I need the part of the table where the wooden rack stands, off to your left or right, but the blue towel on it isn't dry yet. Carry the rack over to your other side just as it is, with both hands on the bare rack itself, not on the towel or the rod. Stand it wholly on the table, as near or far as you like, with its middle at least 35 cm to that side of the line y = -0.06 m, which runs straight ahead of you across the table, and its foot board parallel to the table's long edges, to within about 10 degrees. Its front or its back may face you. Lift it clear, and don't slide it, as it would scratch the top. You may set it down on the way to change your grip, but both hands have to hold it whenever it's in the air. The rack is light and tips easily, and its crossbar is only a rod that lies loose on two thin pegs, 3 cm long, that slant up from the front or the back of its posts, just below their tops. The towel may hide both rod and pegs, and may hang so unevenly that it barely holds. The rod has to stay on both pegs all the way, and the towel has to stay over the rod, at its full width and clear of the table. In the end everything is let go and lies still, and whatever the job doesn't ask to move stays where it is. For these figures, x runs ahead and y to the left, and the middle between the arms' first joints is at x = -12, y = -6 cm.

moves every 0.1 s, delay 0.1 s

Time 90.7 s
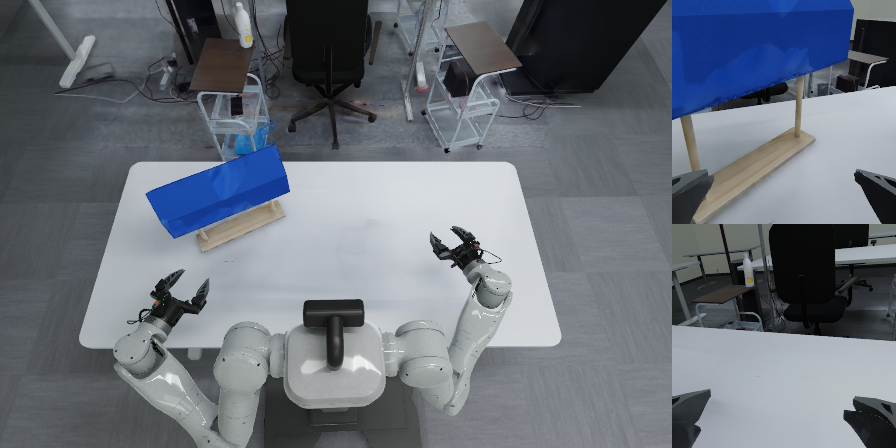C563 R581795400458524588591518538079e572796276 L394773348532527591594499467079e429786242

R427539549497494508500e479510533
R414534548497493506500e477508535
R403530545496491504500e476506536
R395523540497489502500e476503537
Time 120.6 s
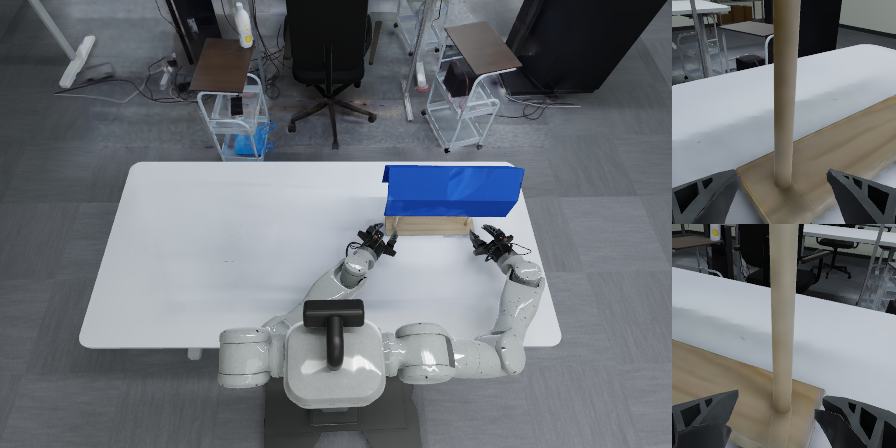C563 R626816411466534588592495538048e606770293 L546816411552534578583500444048e453798306

R501499496 L498500496
R501499496 L498500495
R501499495 L497500495
R501499496 L497501496
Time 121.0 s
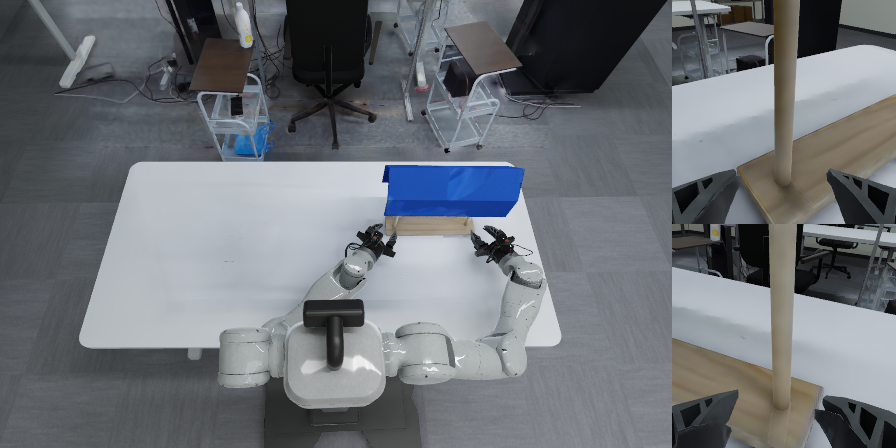C563 R627816410466534588592495538048e606770291 L545815409552534578583500444048e453798305

R501500497 L498501497
L499502498
L499503499
L499503499
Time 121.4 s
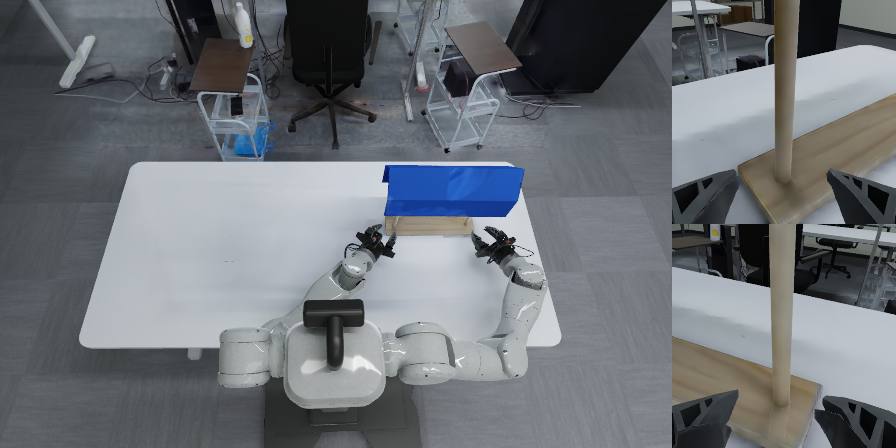C563 R627816409466534588592495538048e607770291 L545815409552534578583500444048e452799305

L499502499
L500502499
hold
hold
hold
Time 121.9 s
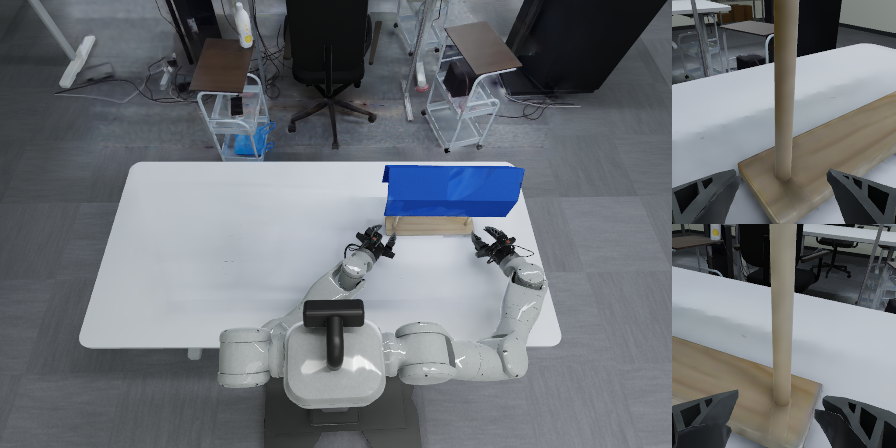C563 R627816409466534588592495538048e607769291 L545815409552534578583500444048e452799305

hold
hold
hold
hold
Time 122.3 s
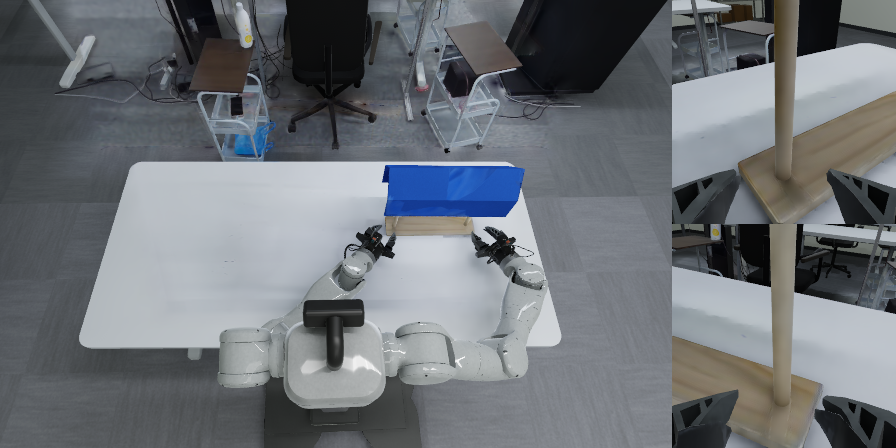C563 R627816409466534588592495538048e607769291 L545816409552534578583501444048e452799305

hold
hold
hold
hold
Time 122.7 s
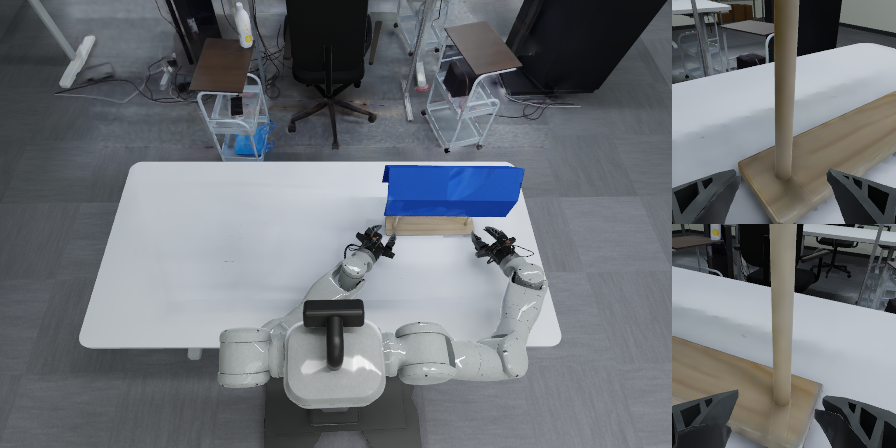C563 R627816409466534588592495538048e607769291 L545816409552534578583501444048e452799305

hold
hold
hold
hold
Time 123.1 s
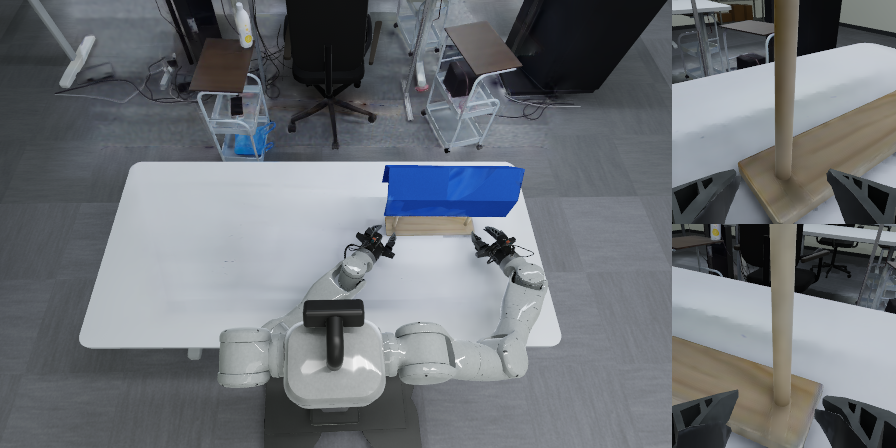C563 R627816409466534588592495538048e607769291 L545816409552534578583501444048e452799305

done
